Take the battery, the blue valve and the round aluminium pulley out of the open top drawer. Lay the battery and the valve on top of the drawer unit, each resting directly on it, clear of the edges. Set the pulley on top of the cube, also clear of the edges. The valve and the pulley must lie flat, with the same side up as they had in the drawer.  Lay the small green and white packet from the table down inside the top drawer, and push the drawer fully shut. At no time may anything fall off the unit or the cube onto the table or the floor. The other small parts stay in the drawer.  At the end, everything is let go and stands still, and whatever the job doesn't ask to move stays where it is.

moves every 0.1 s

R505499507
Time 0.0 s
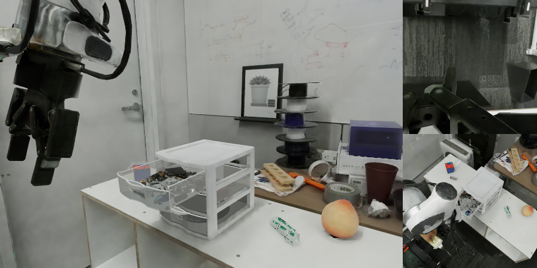C511 R439530331468594490423480561088e380421261

R509498514501500498500
R522495532502501495500
R533492549503501492500
R543490566503502488500
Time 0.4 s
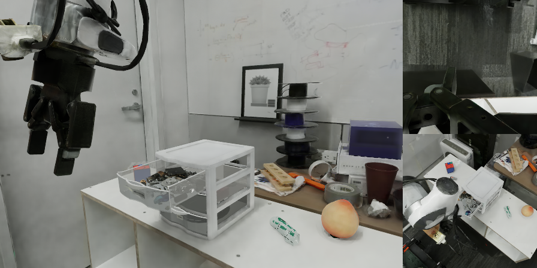C511 R445528338474596493422483561088e383420264

R550489578503503485500
R553490582503504484500
R556491582503504483500
R552492573502503485500
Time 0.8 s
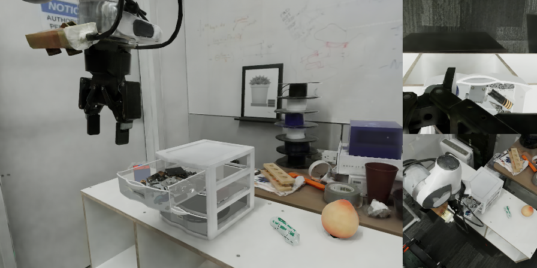C511 R460524360490599499422493562088e390420275

R548493565502503488500
R537495549501502491500
R529496537500502494500
R519497523499501496500
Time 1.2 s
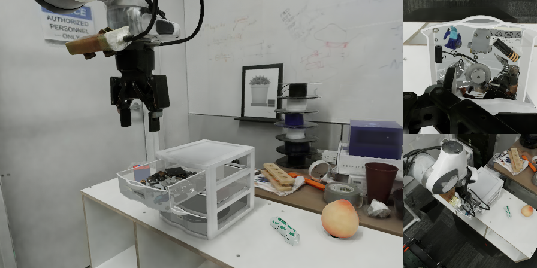C511 R470523374498600501422498563088e397422285

R512498513
R507498507
R505498504
R504498503
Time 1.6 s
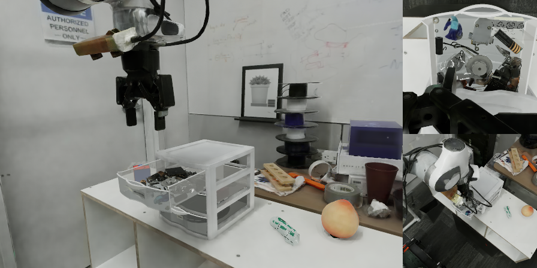C511 R472523376499600501422499563088e398422287

R503498503
R502499502
R501499502
hold
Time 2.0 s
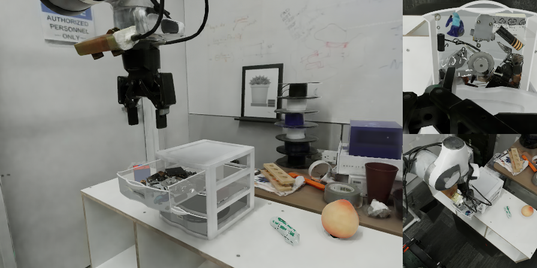C511 R472523376500600500423500564088e399422287

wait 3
R499500498
R499500498
R499500498
R499500498
hold
hold
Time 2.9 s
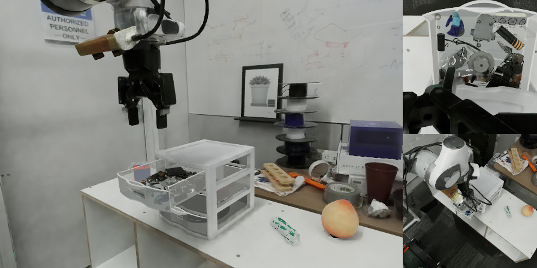C511 R473523377500600500423500564088e399422288

hold
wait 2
R503506495500500500460
R506512490499499499460
R513528479498497497460
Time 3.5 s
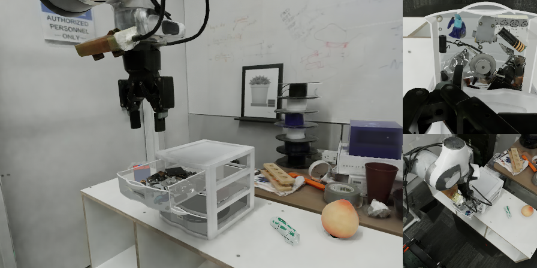C511 R473524375500600498423501564071e399422288

R519542471497496495460
R520550472498496495466
R517552475500496496475
R511550482501496497483
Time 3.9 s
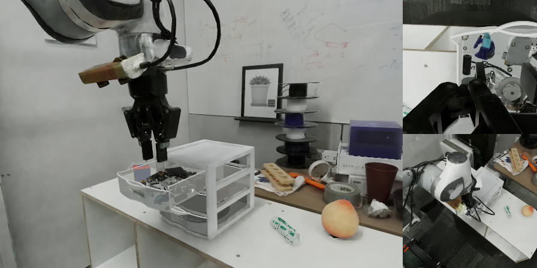C511 R477537367504600494422507562035e401423289

R507547486502496498493
R505539491502497498500
R504532494503497498500
R504520497503498498500
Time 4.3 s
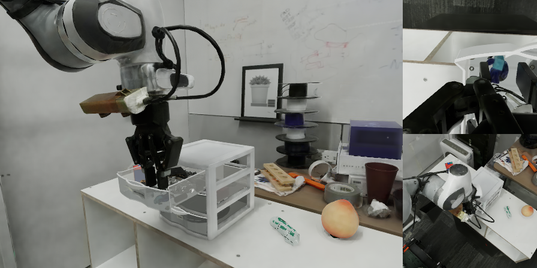C511 R478548363504600493421508561032e404424291

R504511498503498499500
R504505499503498499500
R504502500503498499500
R504502500503498499500
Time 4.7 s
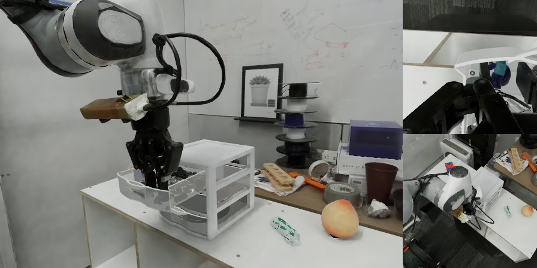C511 R478550363504600493421507561032e404425292

R504502500503498499500
R502502499503498499500
hold
hold
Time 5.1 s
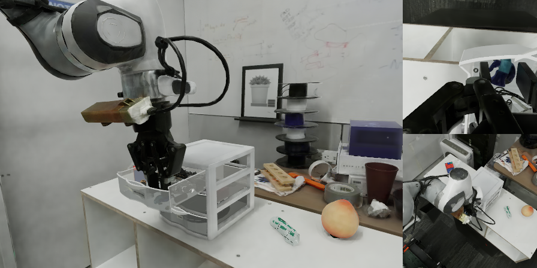C511 R479551363506600495420507560032e405425292

R498499500
R498498500
R498497500
R498497500
R499498500
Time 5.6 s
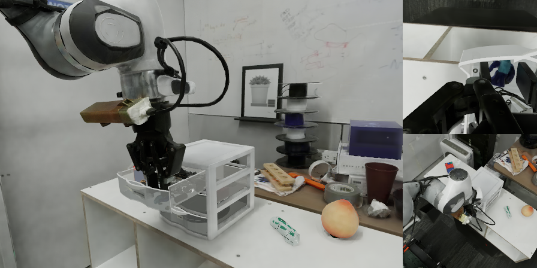C511 R479550363506600496420507560032e404424291

hold
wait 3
R499505500
R499509501
R499513501
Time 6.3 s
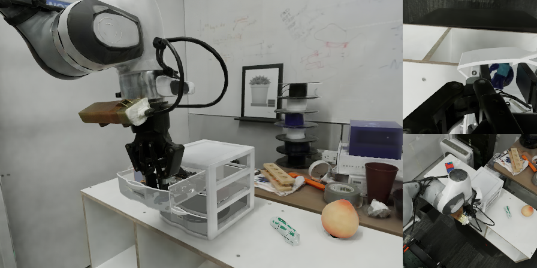C511 R479551363505600496420507560032e404424291

R500516502
R501514502
R501511502
R502508503
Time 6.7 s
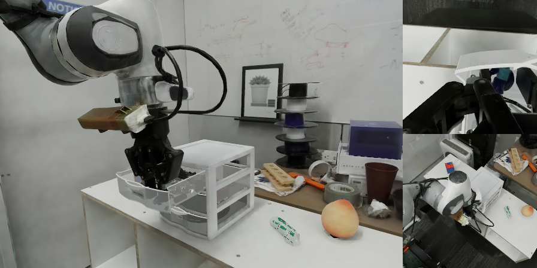C511 R478553362505600496420507560032e405425292

R502506503
R502506503
R502506503
R502505503499501500468
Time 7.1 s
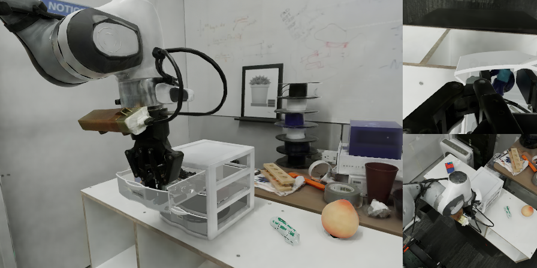C511 R478554362505600496420507560030e405425292

R502503503499501500468
R502501503500501500471
R502501502500501500473
R502501502500501500473
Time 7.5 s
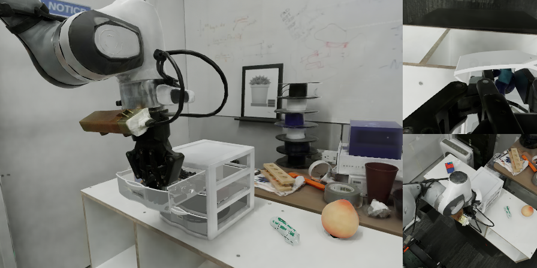C511 R479554363505600496420507560027e405425293

R501501502499501500473
hold
hold
hold
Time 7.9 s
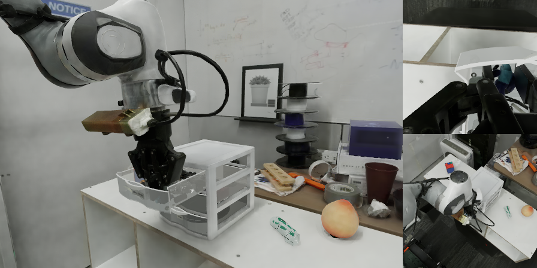C511 R479554364506600496421507560027e406425293

R498501499
R498501498
R498501498
R498501498
R498501498
R498501498
R498501498
R498501498
R498501498
R498493499
R498484500
R498465502
R498445505
